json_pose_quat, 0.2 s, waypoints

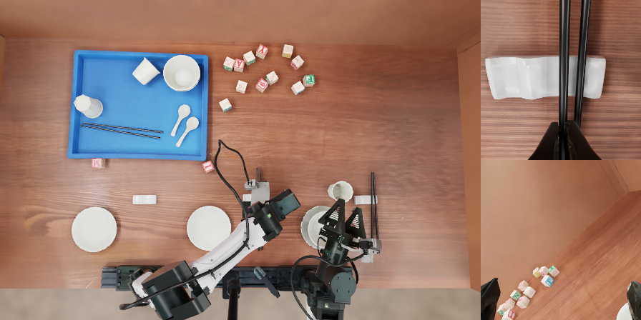R 234 -309 201, 94 -33 1, -25 -73 -63, 91. L 216 -86 32, 4 -3 -100, 3 -100 3, 4. Camera 296 -4 940, 8 -3 -100, 2 -100 3
{"right": {"position": [0.234, -0.309, 0.201], "rotation": [0.124, -0.614, 0.345, -0.699], "gripper": 0.091}, "left": {"position": [0.216, -0.086, 0.032], "rotation": [0.014, 1.000, 0.017, 0.019], "gripper": 0.004}}

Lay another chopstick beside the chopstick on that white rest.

{"right": {"position": [0.234, -0.309, 0.202], "rotation": [0.124, -0.613, 0.345, -0.700]}, "left": {"position": [0.215, -0.081, 0.018], "rotation": [-0.002, 1.000, 0.017, 0.020], "gripper": 0.000}}
